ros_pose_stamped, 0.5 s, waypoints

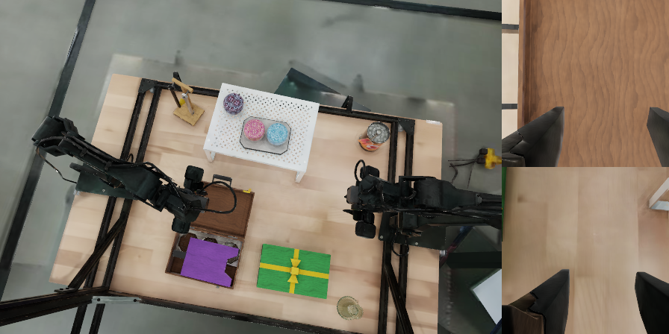R -1 -244 218, 0 46 -89, 100 0 0, 33. L -48 167 143, 15 -43 -89, -98 8 -20, 42. Camera -198 -5 1147, 27 4 -96, 16 -99 0
right_pose: {position: {x: -0.0010, y: -0.2438, z: 0.2179}, orientation: {x: -0.688, y: -0.685, z: -0.169, w: 0.169}}
right_gripper: {position: 0.0335}
left_pose: {position: {x: -0.0480, y: 0.1669, z: 0.1431}, orientation: {x: 0.641, y: -0.731, z: 0.217, w: 0.088}}
left_gripper: {position: 0.0418}

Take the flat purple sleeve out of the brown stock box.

right_gripper: {position: 0.0337}
left_pose: {position: {x: -0.2049, y: 0.2151, z: 0.0889}, orientation: {x: 0.673, y: -0.724, z: 0.103, w: 0.116}}
left_gripper: {position: 0.0416}
